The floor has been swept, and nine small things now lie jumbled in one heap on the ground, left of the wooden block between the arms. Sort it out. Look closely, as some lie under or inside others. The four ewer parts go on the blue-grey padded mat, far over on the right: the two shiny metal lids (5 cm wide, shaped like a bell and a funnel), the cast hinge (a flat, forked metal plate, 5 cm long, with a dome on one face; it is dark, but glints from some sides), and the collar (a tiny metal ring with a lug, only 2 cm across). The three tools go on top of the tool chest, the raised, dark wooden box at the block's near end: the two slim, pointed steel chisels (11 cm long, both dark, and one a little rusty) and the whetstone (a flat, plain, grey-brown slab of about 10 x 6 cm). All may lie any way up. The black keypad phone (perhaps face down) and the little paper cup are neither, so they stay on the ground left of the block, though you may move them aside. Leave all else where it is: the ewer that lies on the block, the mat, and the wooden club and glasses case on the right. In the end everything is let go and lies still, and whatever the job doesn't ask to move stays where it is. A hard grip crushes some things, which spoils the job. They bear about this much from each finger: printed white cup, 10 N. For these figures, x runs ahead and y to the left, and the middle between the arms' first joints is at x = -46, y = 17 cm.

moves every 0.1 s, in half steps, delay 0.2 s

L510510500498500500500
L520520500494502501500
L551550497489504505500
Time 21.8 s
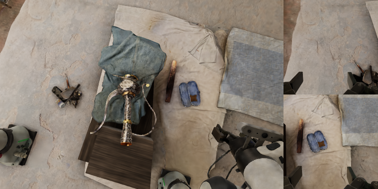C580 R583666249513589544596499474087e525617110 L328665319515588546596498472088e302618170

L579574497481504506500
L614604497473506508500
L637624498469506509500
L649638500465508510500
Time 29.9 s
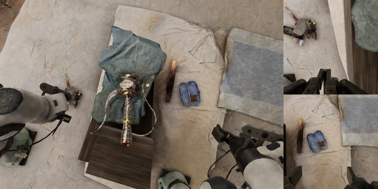C580 R583666249513589544596499474087e525617110 L413684255496600495593502464011e311592209

L582392363505492495490
L614412377503492495490
L649450406502492498490
L676478435498492500490
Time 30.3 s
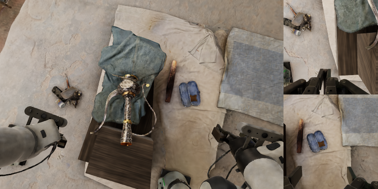C580 R583666249513589544596499474087e525617110 L423666235501600503595500469011e310593205

L679500465497494503490
L675508476490496502490
L638508478486498501490
L604504477486500501490
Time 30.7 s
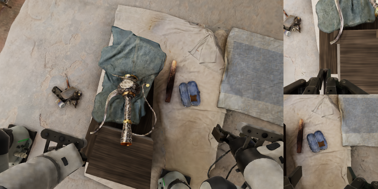C580 R583666249513589544596499474087e525617110 L446663229501599510597501474011e325592215

L561498478488502501490
L528492479492502502490
L504488479
L491486479
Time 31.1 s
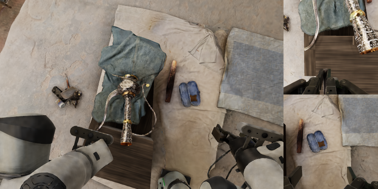C580 R583666249513589544596499474087e525617110 L459666228502600504597499475011e339592232

L487486480
L488488482
L489490488
L493494495
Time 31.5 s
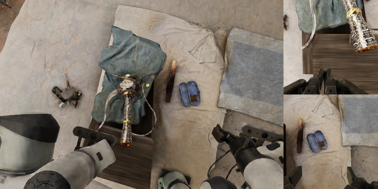C580 R583666249513589544596499474087e525617110 L460665226501600502597500474011e341593234

L495496503
L495498505
L497500505
L497500505
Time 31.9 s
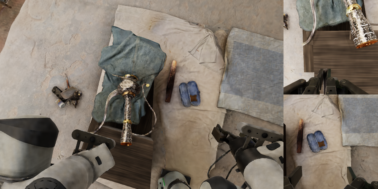C580 R583666249513589544596499474087e525617110 L459664225501600503597500474011e341592233

L497500505
L497502505
L497502505
L497504505
L498504502
L498504500
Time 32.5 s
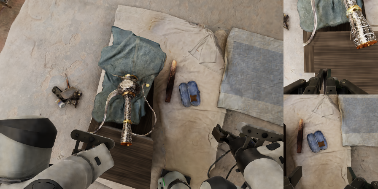C580 R583666249513589544596499474087e525617110 L459663226501600503597500474011e340592233

hold
hold
hold
hold
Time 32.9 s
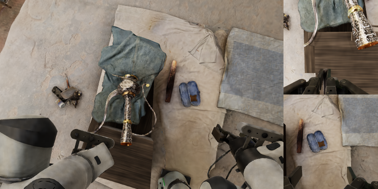C580 R583666249513589544596499474087e525617110 L459664226500600504597501474011e340592233

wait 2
L504514499
L504530499
L504548499
L502562498
L502560498
L503556497
L503544495
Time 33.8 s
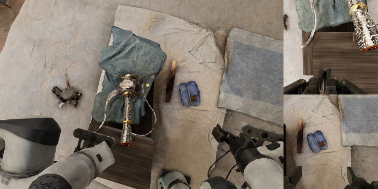C580 R583666249513589544596499474087e525617110 L459671226501600504597500475011e340592233

L505534495
L507526494
L509522494
L509518494
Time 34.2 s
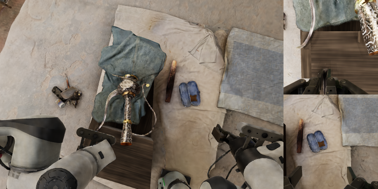C580 R583666249513589544596499474087e525617110 L458677227500600504597501475011e340592233

L510516492
L510512492
L510510492
L510508492
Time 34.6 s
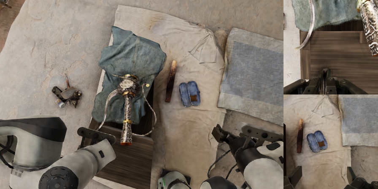C580 R583666249513589544596499474087e525617110 L458679227500600504597500475011e340592233

L510508492
L510506492500502498514
L510506492500502498513
L508506492500502500513
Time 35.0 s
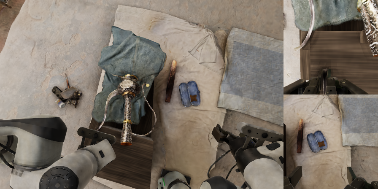C580 R583666249513589544596499474087e525617110 L458679227501600504597500475011e340592233

L507506492498500500505
L507494492
L505482495
L505452497
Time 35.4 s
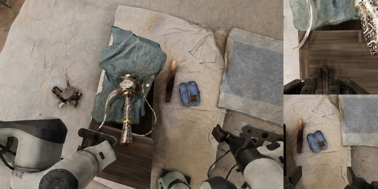C580 R583666249513589544596499474087e525617110 L458679226501600504596500473024e340592233

L503424497
L475392499499498504500
L447372501499498506500
L391396506501500512500
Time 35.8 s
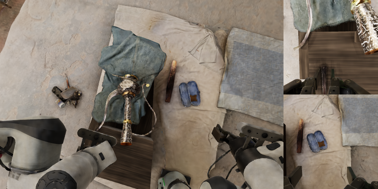C580 R583666249513589544596499474087e525617110 L459674227502600504597499474024e340592232

L341426513503500514500
L307468526505500515500
L294498539510498516500
L311544564510498516500
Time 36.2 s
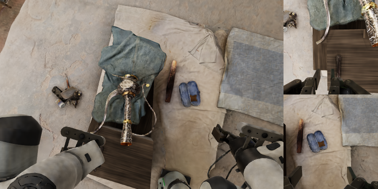C580 R583666249513589544596499474087e525617110 L444661228493600503596507474024e331591222

L337580579508498517500
L385616593504498518540
L428640600500498516540
L459650609500500516540
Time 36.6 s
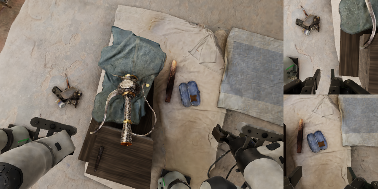C580 R583666249513589544596499474087e525617110 L420668240483598510595519476024e319592208

L473652619500502518534
L485652616500502520522
L492652612498502519511
L497652607496500519500
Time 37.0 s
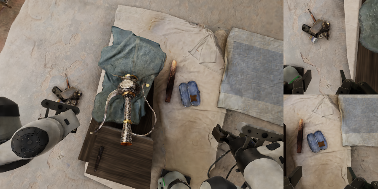C580 R583666249513589544596499474087e525617110 L414690258475596513593528478070e323591214

L499652605496498519500
L500652602496496517500
L504654602496496517500
L508638590495494513500
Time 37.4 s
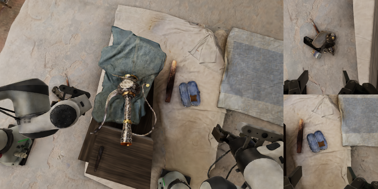C580 R583666249513589544596499474087e525617110 L411713277465592517589538477070e335592234

L510622582495494513500
L511588561494494510500
L513558542497494507500
L513522522
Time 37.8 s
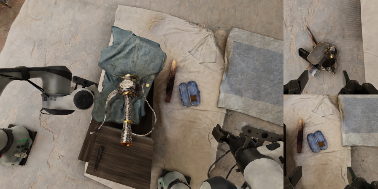C580 R583666249513589544596499474087e525617110 L409733291458590515587544477070e345599257

L510498510
L505486503
L500482502
L497484503
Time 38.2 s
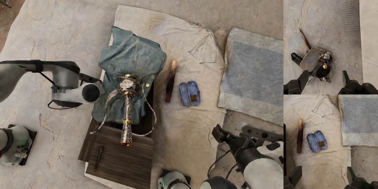C580 R583666249513589544596499474087e525617110 L411738293458590513587544477070e348603265

L495486503
L495490503
L497492503
L496494501
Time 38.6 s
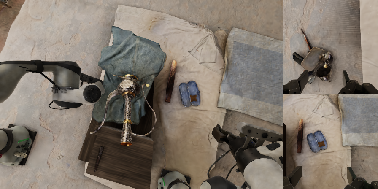C580 R583666249513589544596499474087e525617110 L411737294456589514586546478070e349603264

L496496501
L498496500
hold
hold
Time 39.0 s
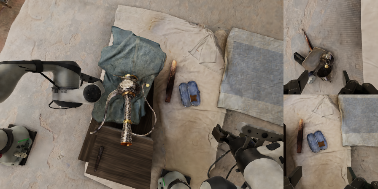C580 R583666249513589544596499474087e525617110 L411736294456589514586546479070e348603264

L497502497
L497502497
L497502497
L497502497
L497502497
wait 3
